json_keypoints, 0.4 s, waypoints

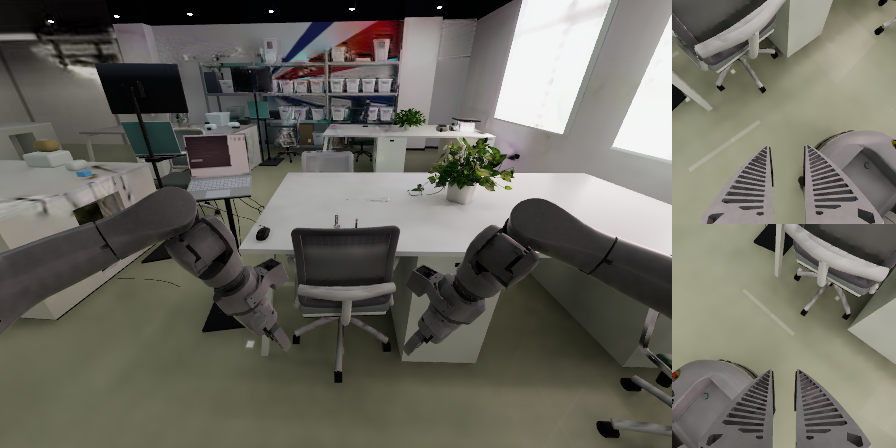R 488 -154 75, 24 23 -94, 63 -78 -3, 28. L 493 166 88, 23 -22 -95, -63 -78 3, 42. Base. Camera 43 25 630, 89 0 -45, 0 -100 0
{"right": {"points": [458.7, -181.9, 188.5, 473.1, -135.6, 76.1, 503.0, -173.1, 74.8]}, "left": {"points": [465.5, 192.1, 201.4, 473.4, 141.5, 88.5, 512.8, 189.9, 86.8]}, "base": [0.0, 0.0, 0.000]}

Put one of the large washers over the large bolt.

{"right": {"points": [508.8, -184.9, 335.2, 511.1, -141.6, 220.7, 548.7, -172.6, 220.1]}, "left": {"points": [513.7, 179.3, 338.5, 510.4, 131.0, 224.2, 559.6, 170.5, 223.6]}}
